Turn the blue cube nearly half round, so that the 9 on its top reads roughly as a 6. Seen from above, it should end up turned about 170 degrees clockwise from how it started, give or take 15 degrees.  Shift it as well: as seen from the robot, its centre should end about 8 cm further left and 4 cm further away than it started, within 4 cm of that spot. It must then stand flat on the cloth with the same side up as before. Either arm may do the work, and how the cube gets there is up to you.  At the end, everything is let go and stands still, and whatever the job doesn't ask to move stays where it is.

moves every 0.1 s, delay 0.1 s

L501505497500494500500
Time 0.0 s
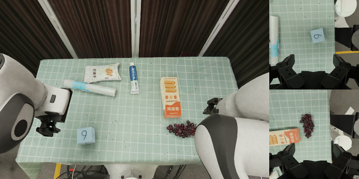C567 R561645276498600500489499401085e550559159 L435647283501600496492496400085e427559168

L502510495500487500500
L505526489501468501500
L508542484501453502500
L510555480502442502500
L509560479502438501500
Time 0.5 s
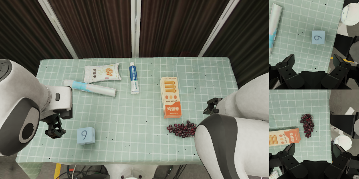C567 R561645276498600500489499401085e550559159 L437655281500600496532497405085e430559168

L506561480502436501500
L504559482503435501500
L503559484503435501500
L503559486502435501500
L503555489501441500500
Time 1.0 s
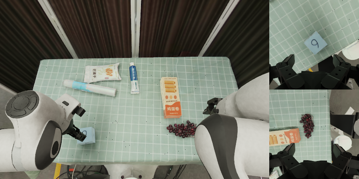C567 R561645276498600500489499401085e550559159 L439676275499600500592501460085e439559170

L503551491500447499500
L503540494500461499500
L503531496499471499500
L503520498499483499500
L503512499499490498500
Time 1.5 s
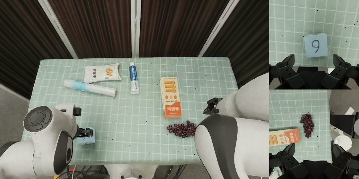C567 R561645276498600500489499401085e550559159 L439689273498600501600502508085e443557178

L503507499500495498500
L503505499500497499500
L503504500
L503504499
L503504499
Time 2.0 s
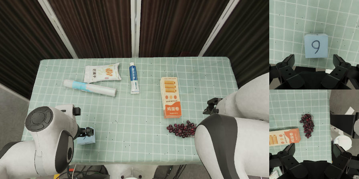C567 R561645276498600500489499401085e550559159 L439690273499600501599501512085e443556180

L502504499
L501503499
L500503499
hold
hold
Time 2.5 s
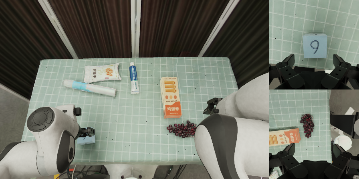C567 R561645276498600500489499401085e550559159 L440691273500600500599500513085e443555181

hold
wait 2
L501507505
L502516510500499500500
L503526511
L504534510
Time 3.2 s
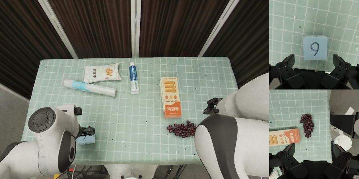C567 R561645276498600500489499401085e550559159 L440693275498600503599501513085e442554187

L505541507498499498500
L505544506497499498500
L505542505497500498500
L505539504497500499500
L506527505498501498460
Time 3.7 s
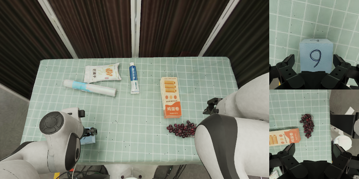C567 R561645276498600500489499401085e550559159 L439707275498600502599502515085e439552208

L506517506498501498460
L505507507499501498460
L503500507499501500460
L502494506500501500460
L502489505499501500460
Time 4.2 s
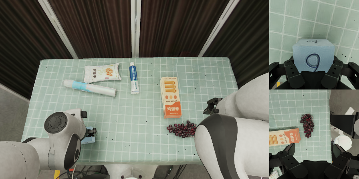C567 R561645276498600500489499401085e550559159 L440711276500600501599500516064e435553217

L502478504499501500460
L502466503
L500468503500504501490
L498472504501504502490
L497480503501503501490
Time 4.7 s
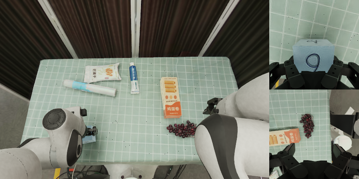C567 R561645276498600500489499401085e550559159 L441706277500600500599500517064e438552211

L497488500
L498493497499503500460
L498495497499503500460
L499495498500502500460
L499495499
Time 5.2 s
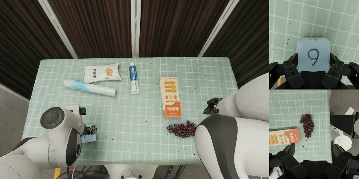C567 R561645276498600500489499401085e550559159 L441704277500600500599500515066e439552206

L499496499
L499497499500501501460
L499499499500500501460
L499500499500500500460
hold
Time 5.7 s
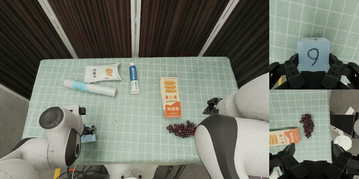C567 R561645276498600500489499401085e550559159 L441702277500600501599500514064e440552204

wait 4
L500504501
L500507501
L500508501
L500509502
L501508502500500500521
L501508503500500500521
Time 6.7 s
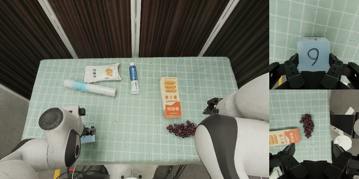C567 R561645276498600500489499401085e550559159 L440703276500600500599500514064e440552204

L502508503500500500521
L501507503500500500515
L501507503
L501507502
L501505502
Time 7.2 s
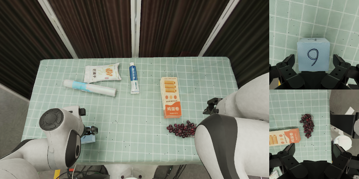C567 R561645276498600500489499401085e550559159 L441704276500600501599500514084e439552206

L501503502
L501500503
L502498503
L501497503
L501498501
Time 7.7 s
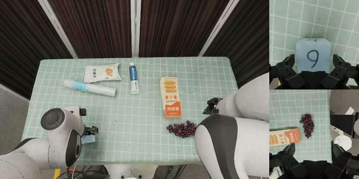C567 R561645276498600500489499401085e550559159 L441705277500600501599500514084e438552209

L500504500
L500509499
L500513499
L500515498
L500515498
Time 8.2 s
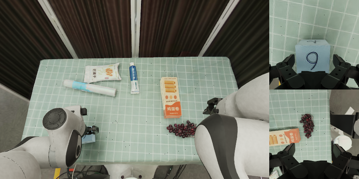C567 R561645276498600500489499401085e550559159 L441707277499600501599501514084e438552212

L500514498
L500512499
L500510499
L500509499
L501506500
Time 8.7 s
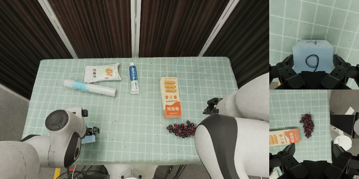C567 R561645276498600500489499401085e550559159 L441711277499600500599501514084e435553218

L501504500
L500502500
hold
hold
hold
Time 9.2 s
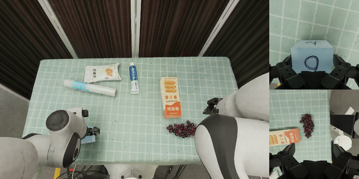C567 R561645276498600500489499401085e550559159 L441712277500600500599500514084e433554220

L499501500500500500460
L500501499500500500460
L500501499500500500460
L500501499500500500460
L500501499500500500460
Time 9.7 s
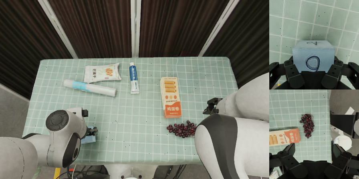C567 R561645276498600500489499401085e550559159 L441712277499600501599500514064e433554220

L500501499500500500460
L500501499500500500460
hold
hold
hold
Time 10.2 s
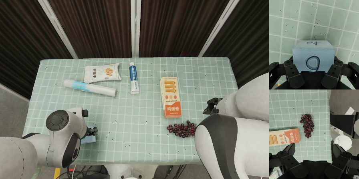C567 R561645276498600500489499401085e550559159 L441712277499600501599500514064e433554220

hold
L500494499
L500487499
L500475499
L500464498
L500465500
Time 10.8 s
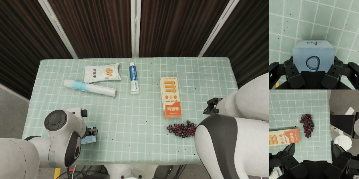C567 R561645276498600500489499401085e550559159 L441710276501600499599499516064e435553218

L499469503502502501490
L499477503
L499485500
L500490498
L500492497
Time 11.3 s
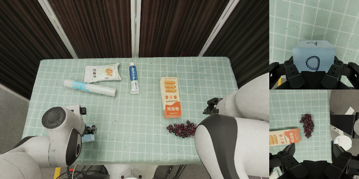C567 R561645276498600500489499401085e550559159 L441705277500600500599500515064e439552208

L500491498
L500492499
L499494500
L499497499
L498500499
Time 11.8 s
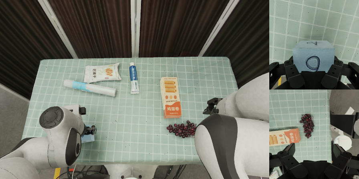C567 R561645276498600500489499401085e550559159 L441702277500600501599500514064e440552205

L499502499
L500502499
L501502500
L501502501
L501502501
L501502501
L501502501
L501502501
L501502501
L499502502500508500490
L497502503500517500490
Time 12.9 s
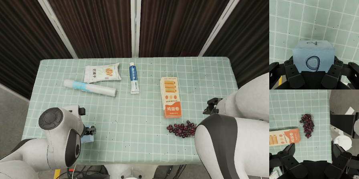C567 R561645276498600500489499401085e550559159 L441702277500600501599500513064e440552203

L492501505500535500490
L488501507500549500490
L486501509500559500490
L486502509500563501490
L488502510500565501490
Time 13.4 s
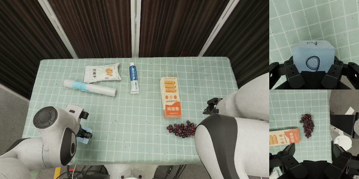C567 R561645276498600500489499401085e550559159 L436702277501600500589499455064e437552205

L489502512501566500490
L489501513501567500490
L488501513501567500490
L488502513501567501490
L488502513501567501490
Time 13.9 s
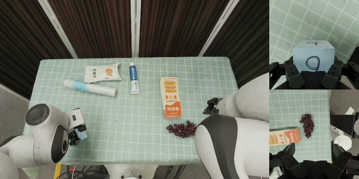C567 R561645276498600500489499401085e550559159 L430702279502600500523499403064e433552207

L488505514501567501490
L487508515501566501490
L487512516501566501490
L486516517501566501490
L487518517501563501490
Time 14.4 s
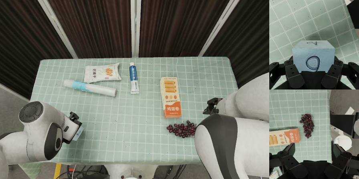C567 R561645276498600500489499401085e550559159 L424704281502600500440501420064e429552212

L488519517500560501490
L491516515500547501490
L494513513500535501490
L497512513501521501490
L499513512501512502490
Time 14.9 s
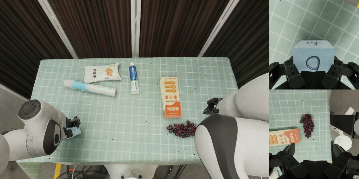C567 R561645276498600500489499401085e550559159 L420709284502600498406501465064e426554222

L500512511501506502490
L500512509501503501490
L499508509
L499505508
L499505508
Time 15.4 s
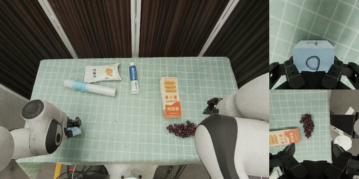C567 R561645276498600500489499401085e550559159 L420712285501600499405501469064e426555226

L499506507
L499506507
L499507507
L499507506500501501521
L500508504500501501521
L500507503500501501521
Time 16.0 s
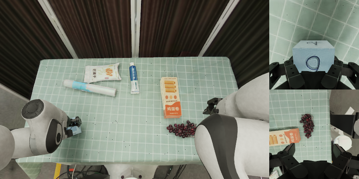C567 R561645276498600500489499401085e550559159 L420712286501600500405501469070e426555227

L500506503500501501515
L500492500
L501478498
L501457496
L501440493
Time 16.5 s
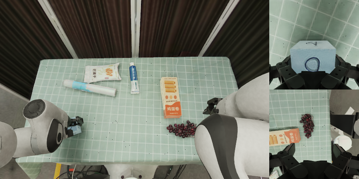C567 R561645276498600500489499401085e550559159 L420712286501600499405501470085e426555224

L501430493
L500428493
L500446492
L500466490
L500485488
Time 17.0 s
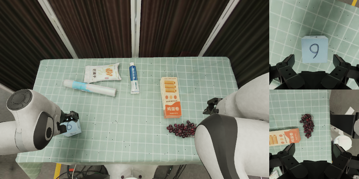C567 R561645276498600500489499401085e550559159 L420693288502600500405502470085e428551205

L500496487
L500499488
L499497490
L500496492
L500495494
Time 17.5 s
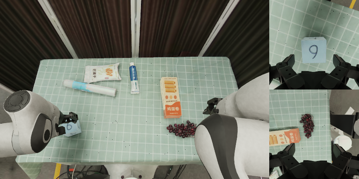C567 R561645276498600500489499401085e550559159 L420693286501600499404500471085e428551201

L501494496
L501495498
L500497499
hold
hold
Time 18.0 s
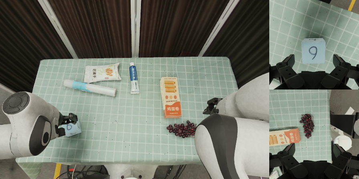C567 R561645276498600500489499401085e550559159 L420691284500600500405500470085e428551198

L500502501
L500502501
L500502501
L500502501
L500502501
L500502501
L500502501
L500502501
L500502501
L500502501
L500501502
L500501502
L500500503
L500499503
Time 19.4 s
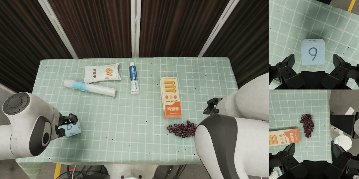C567 R561645276498600500489499401085e550559159 L420692284500600499405500470085e428551198

L499499503
L500499503
L500500502
hold
